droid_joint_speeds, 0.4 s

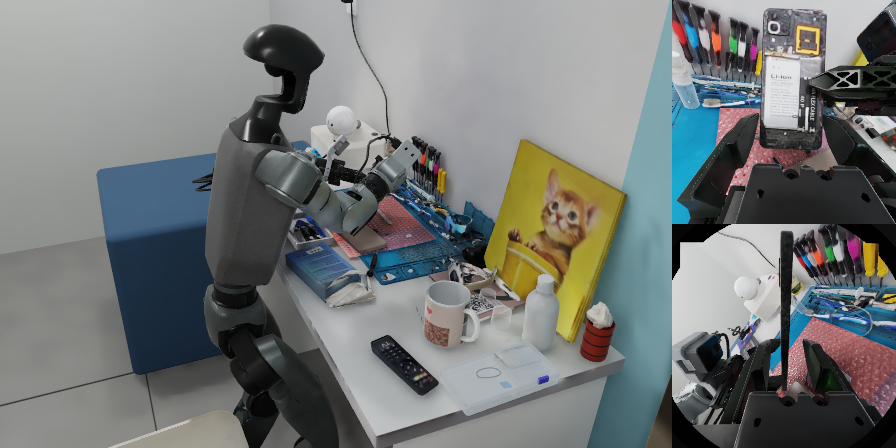R joints -66 18 -4 21 26 65 16, 324 169 132, 31 88 -36, 58 -48 -66, 35. L joints -5 20 33 -29 -36 51 -32, 296 197 106, 89 -40 -23, -31 -89 35, 71. Camera -248 -1051 739, 30 82 -49, 94 -35 0

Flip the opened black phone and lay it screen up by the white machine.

[-0.02, 0.03, 0.00, 0.05, -0.03, -0.05, 0.00, 1.00, 0.00, 0.00, 0.00, 0.00, 0.00, 0.00, 0.00, 0.35]
